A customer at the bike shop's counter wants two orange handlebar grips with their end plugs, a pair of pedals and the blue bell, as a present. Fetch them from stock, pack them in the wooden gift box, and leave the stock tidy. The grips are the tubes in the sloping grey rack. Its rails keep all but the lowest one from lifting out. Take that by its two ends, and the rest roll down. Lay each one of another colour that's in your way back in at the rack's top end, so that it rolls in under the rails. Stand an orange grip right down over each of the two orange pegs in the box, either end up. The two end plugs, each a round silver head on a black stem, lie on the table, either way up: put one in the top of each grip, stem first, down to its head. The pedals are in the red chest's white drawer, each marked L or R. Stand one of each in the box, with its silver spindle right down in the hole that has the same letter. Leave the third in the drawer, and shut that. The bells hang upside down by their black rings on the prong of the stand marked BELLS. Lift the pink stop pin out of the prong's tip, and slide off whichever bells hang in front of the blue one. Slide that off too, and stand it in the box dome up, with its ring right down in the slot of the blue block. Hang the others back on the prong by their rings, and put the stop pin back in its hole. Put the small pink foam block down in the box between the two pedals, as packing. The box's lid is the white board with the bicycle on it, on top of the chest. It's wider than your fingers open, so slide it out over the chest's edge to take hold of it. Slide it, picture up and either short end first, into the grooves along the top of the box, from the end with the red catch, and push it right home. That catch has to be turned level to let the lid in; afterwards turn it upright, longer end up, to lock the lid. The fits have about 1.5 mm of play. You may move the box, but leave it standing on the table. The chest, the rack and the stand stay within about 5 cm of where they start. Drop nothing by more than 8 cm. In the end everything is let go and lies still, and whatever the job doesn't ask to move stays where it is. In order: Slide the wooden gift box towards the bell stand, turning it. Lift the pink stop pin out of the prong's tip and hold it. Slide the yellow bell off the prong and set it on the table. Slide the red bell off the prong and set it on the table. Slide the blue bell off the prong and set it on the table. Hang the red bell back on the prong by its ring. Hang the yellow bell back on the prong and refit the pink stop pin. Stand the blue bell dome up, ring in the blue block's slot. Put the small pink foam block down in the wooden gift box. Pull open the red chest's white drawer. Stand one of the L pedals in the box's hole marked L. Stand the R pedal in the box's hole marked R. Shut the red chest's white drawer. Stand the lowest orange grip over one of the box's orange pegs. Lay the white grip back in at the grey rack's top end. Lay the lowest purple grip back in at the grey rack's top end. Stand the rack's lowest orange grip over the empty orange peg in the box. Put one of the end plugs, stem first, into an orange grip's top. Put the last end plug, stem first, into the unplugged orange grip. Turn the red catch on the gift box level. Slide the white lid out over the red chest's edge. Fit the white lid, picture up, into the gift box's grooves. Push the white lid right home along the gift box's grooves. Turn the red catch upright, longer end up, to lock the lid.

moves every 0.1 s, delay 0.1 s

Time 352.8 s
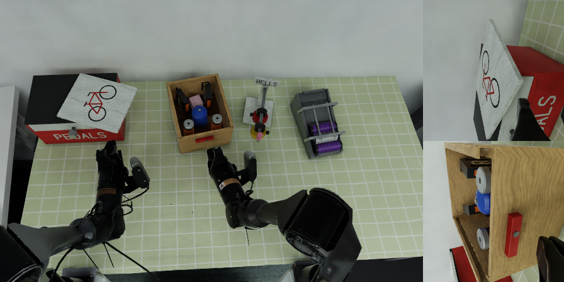C565 R504710339470544585514590459000 L440695336489531594514595471032

L490500503502497506500
L490499504503496507500
L491499504503497506500
L491498504503497505500
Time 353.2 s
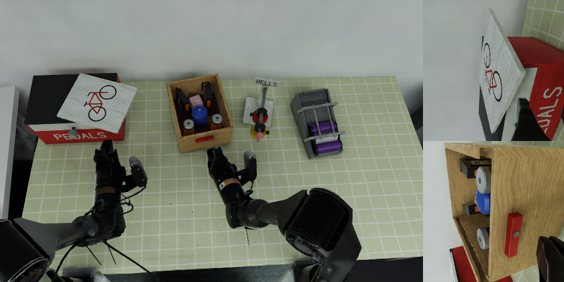C565 R504710339470544585514590459000 L437696337484529594509595472032

L492497504502497505500
L495497503502498504500
L497497502502499503500
L498498501
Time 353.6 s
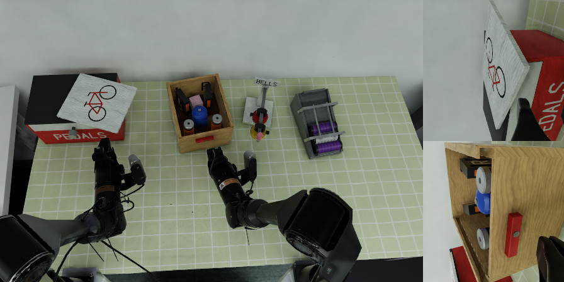C565 R504710339470544585514590459000 L436696338481528594506596473032

L498498501
L498498500
L498498500
L499498500
L499498500
L499498500
L499498500
L499498500
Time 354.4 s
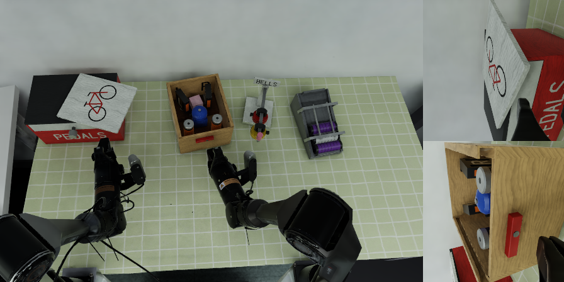C565 R504710339470543585514590459000 L435696338480528594505596473032

hold
hold
hold
hold
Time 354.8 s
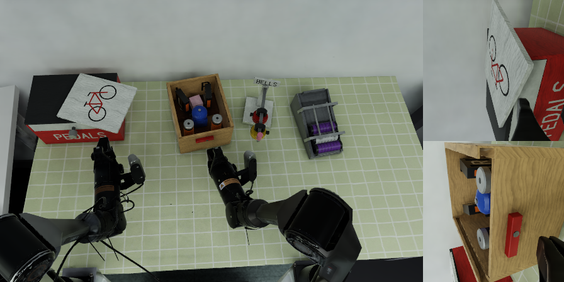C565 R504710339470543585514590459000 L435695338479526594505597474032

hold
R503497503496498499506 L502500504
R506495506491496498500 L503500509501500500500
R511490507486492495500 L505499514
R514484506483488493500 L507497517502500500500
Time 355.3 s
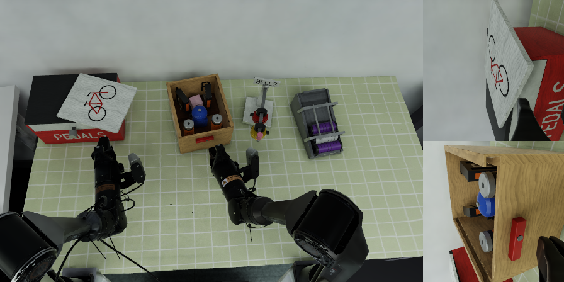C565 R506709340470546584515589457000 L435695339479526594505596474032

R517476500483484492500 L508496518503499499500
R520472495484482491500 L509497519502498500500
R514481493489486493500 L507497514
R515481488491486493500 L505497513501497500500
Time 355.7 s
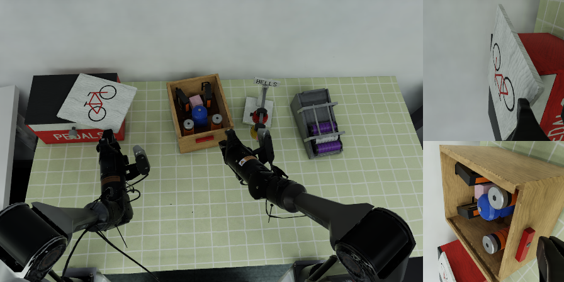C565 R513700341463563568529577444000 L437695345478524594505597476032

R519479485491487493500 L504499513501496500500
R521478485492487493500 L504499513501496500500
R524477481493487492500 L503499511501497500500
R526478478493487492500 L503498508
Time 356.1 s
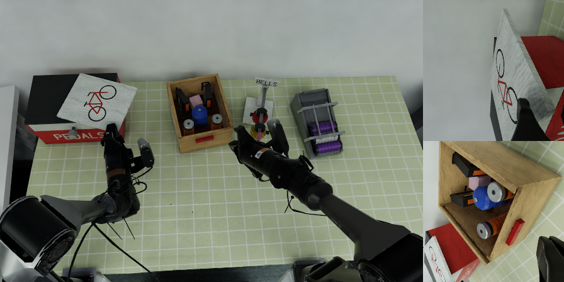C565 R519694337459571557542570443000 L439695349475523594506597477032

R526477475493486492500 L502498508500498500500
R526478472494486491500 L501498506
R527480470494487491500 L501498503
R522485475495490492500
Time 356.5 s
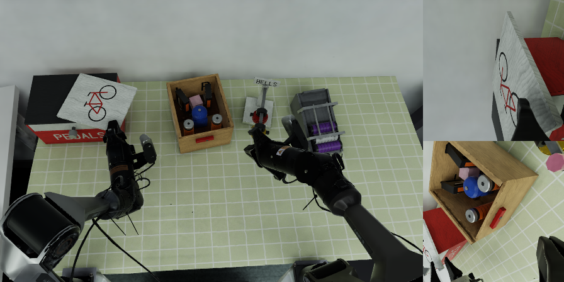C565 R528686329458577547554563445000 L439695351473522594506597478032

R519487477495491493500
R518487477496492494500
R516489480496493495500 L501499502500500500495
R512492484497495496500 L501500501500500500495
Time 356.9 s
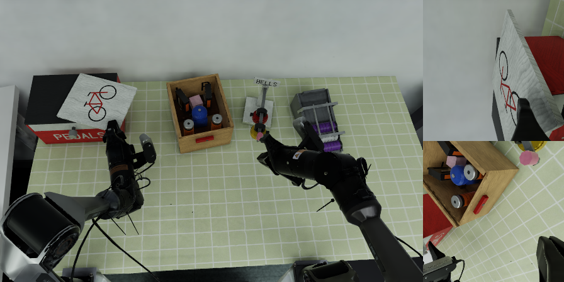C565 R535681322459582540563557448000 L439695351472523593506597478031

R507495491498497497500 L501500501500500500492
R504497496499498498500 L501501501500500500492
R503497499 L501500500500500500492
R502497500 L500500500500500499492
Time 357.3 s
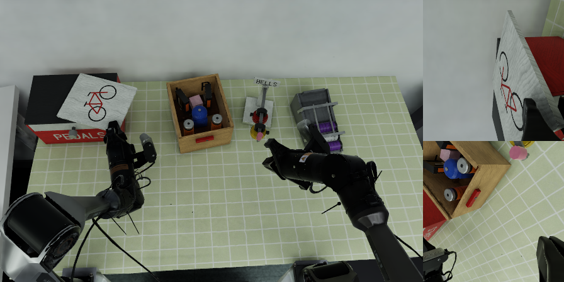C565 R537680319460583538566555449000 L439695351472522593506597478022

R502497500 L500500500500500499492
R501497499 L500500500500500499493
R501498499 L500500500500500499494
R501498499 L500500500500500499495
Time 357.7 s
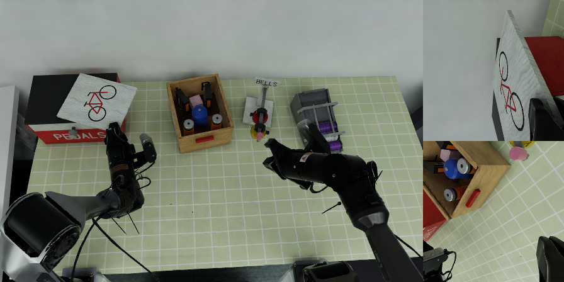C565 R537680319460583538566555449000 L439695351472523593506597478011

R501498500 L500500500500500499495
R501498500 L501501500499500499495
R501498499 L501495501501503499506
R501498499 L501488503503507499500
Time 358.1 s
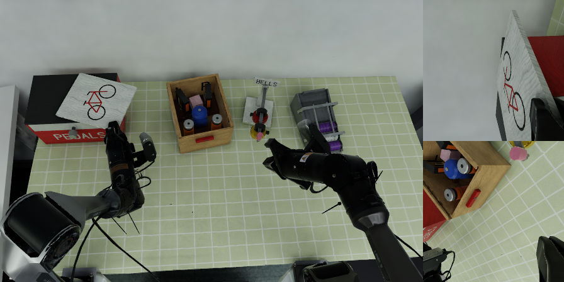C565 R537680319460583538566555449000 L439693351472520594505598480009

R501498499 L500481503505510499500
R501498500 L502475503506512499500
R501498499 L504472501507514500506
R501498499 L505469499509515501500
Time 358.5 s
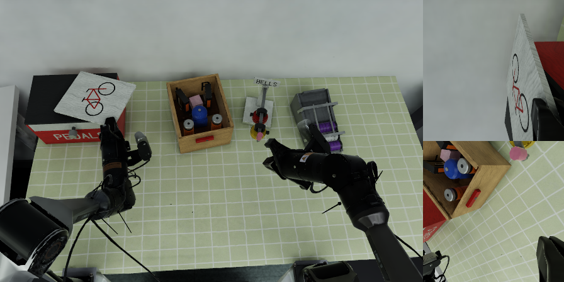C565 R537680319460583538566555449000 L438688352480516597504599484006

R501498499 L511470495509516501500
R501498499 L516469492509516501500
R501498500 L528476487507516499500
R501498500 L536484483504515497500
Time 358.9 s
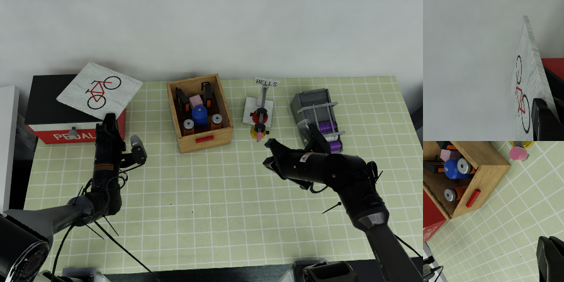C565 R537680319460583538566555449000 L441681351495510599501599490006

R501498499 L542490481502514495500
R501498499 L531492486502510496500
R501498500 L530492484502510496500
R501498499 L532491481502511496500
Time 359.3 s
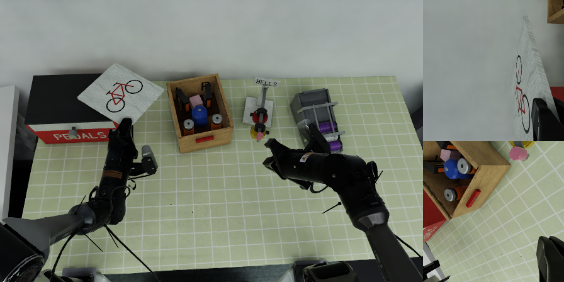C565 R537680319460583538566555449000 L452680347508510599503599490006

R501498499 L539490476502513495500
R501498500 L528490482502510496500
R501498500 L527490481502509495500
R501498499 L529490478501510495500
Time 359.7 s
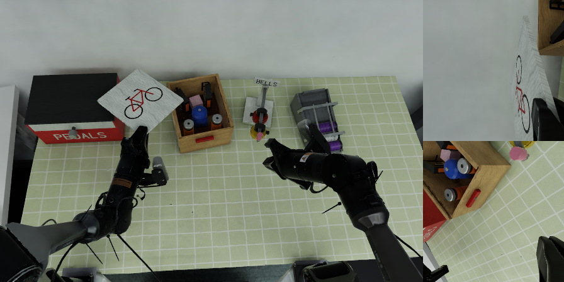C565 R537680319460583538566555449000 L463680341521510597506599489006

R501498499 L535490472501513494500
R501498500 L524490480501509495500
R501498500 L523492478501509495500
R501498499 L525493475500510495500
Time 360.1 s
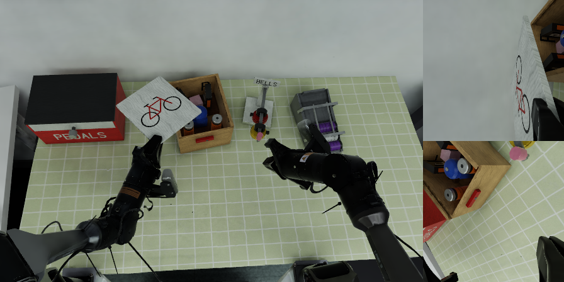C565 R537680319460583538566555449000 L472679334532510594508599487006

R501498499 L531493469500512494500
R501498500 L521492478500508495500
R501498500 L520493476500509495500
R501498499 L521494472499510495500
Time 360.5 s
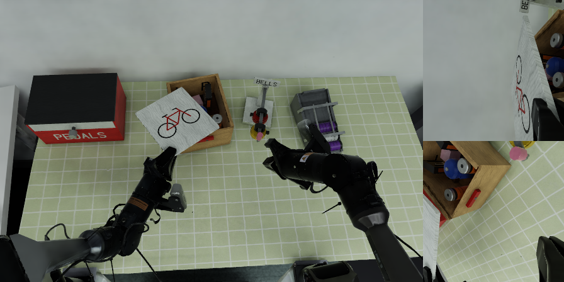C565 R537680319460583538566555449000 L481679327543511590509598484006

R501498499 L526496466498512495500
R501498500 L519494475499509496500
R501498500 L517497475499508496500
R501498499 L518500471498510496500
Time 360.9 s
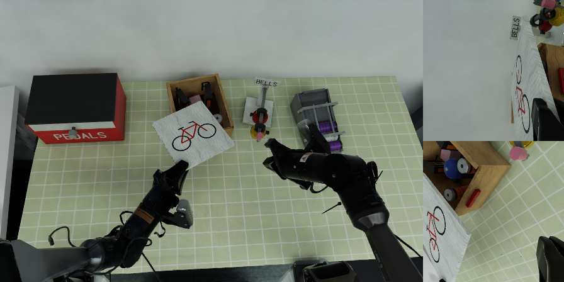C565 R537680319460583538566555449000 L488680318553512584510597480006

R501498499 L521501466497511496500
R501498499 L520503466497511497500
R501498500 L517504469497510498500
R501498500 L513505474498508499500
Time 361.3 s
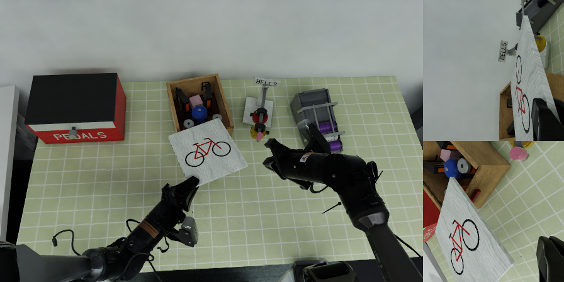C565 R537680319460583538566555449000 L495682309562514577510596474006

R501498500 L508503484499505499500
L506506489499504500500
L505508493499504500500
L504506494499503500500
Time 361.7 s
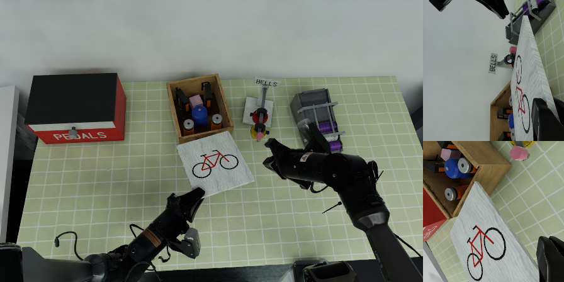C565 R537680319460583538566555449000 L498685302567518572507595470006

L503502499500503499500
L501499503
L501499505
L500498505
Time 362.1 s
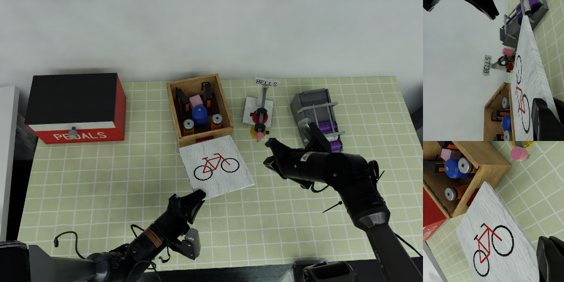C565 R537679319460584538567555450000 L499687302569519570506595468006

L500498506
L500498507
L500498506
L501497503
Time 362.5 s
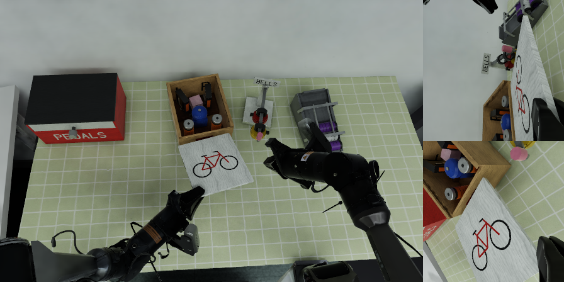C565 R537679319460584537567555450000 L498688304569520570505594468006

L501495501502501498500
L501495500502501498500
L501494500502501498500
L501494500503501498500
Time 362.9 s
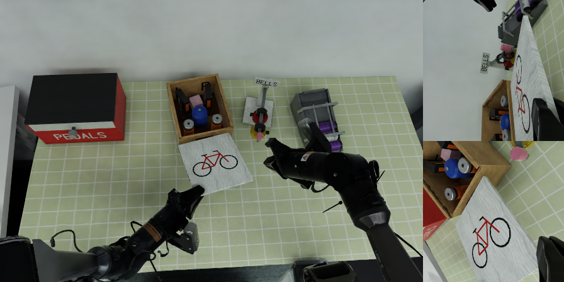C565 R537679319460584537567555450000 L498689305569520570505594467006

L501494500503501498500
L501494500502501498500
L501493500502501498500
L501493500502500498500
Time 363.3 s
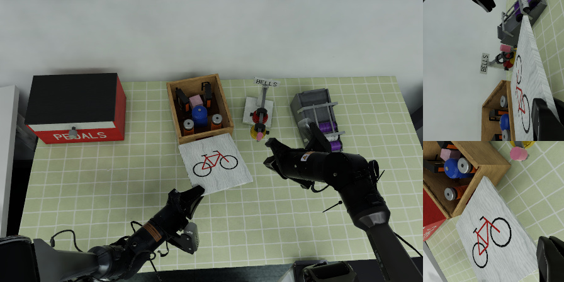C565 R537679319460584537567555449000 L498689305569520569505594467006

L501493500502500498500
L501493500502501498500
L501493500503501498500
L501493500502500498500
L501493500502500498500
L501493500502500498500
L501493500502501498500
L501493500503501498500
L501493500502500498500
L501493500502500498500
L501493500502500498500
L501493500503501498500
L501493500503501498500
L501493500502500498500
L501493500502500498500
L501493500502500498500
L500492502503502497500
L499491505503503497500
L499490506503505496500
L499490505503506495500
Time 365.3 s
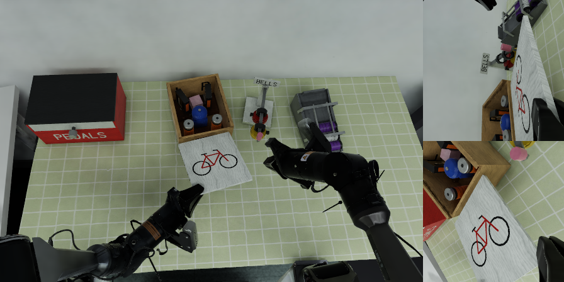C565 R537679319460584537567555449000 L498689306570520569505594468006

L500490503503505495500
L500489502503505495500
L501490501503503496500
L501491500502502497500
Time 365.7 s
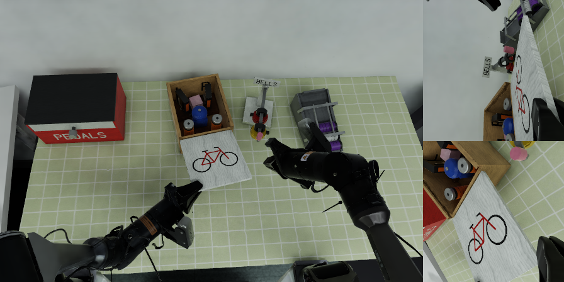C565 R537679319460584537567555449000 L497688308573518566506594468006

L501492499502502497500
L501492500502501497500
L501492499502501497500
L501492499502501497500
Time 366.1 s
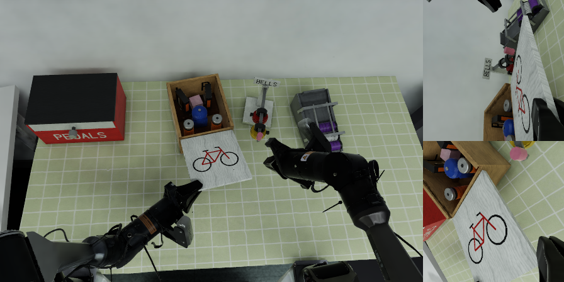C565 R537679319460584537567555449000 L497688308574518565506594468006

L501492499502501497500
L501492499503501498500
L501492499503501498500
L501492499503501498500
L501492499503501498500
L501492499503501498500
L501492499503501498500
L501493500503501498500
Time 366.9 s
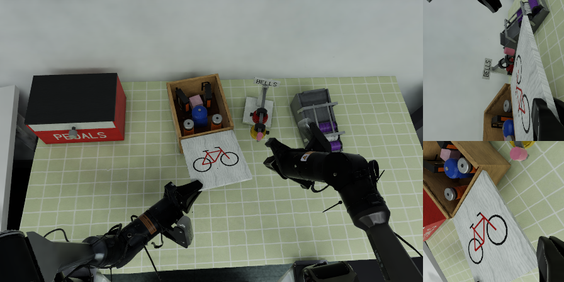C565 R537679319460584537567555449000 L497688308574517565506594468006

L500494500
L500496500
L500497500
L499498500
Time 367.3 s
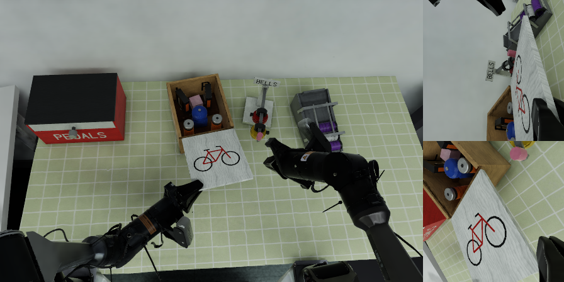C565 R537679319460584537567555449000 L497687308575515564507595469006

L500498500
L500498500
L500498500
L500497500
L500498500
L500498500
L500498500
L500498500
L500498500
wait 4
L499501502
L499503503501499500500
L499504505
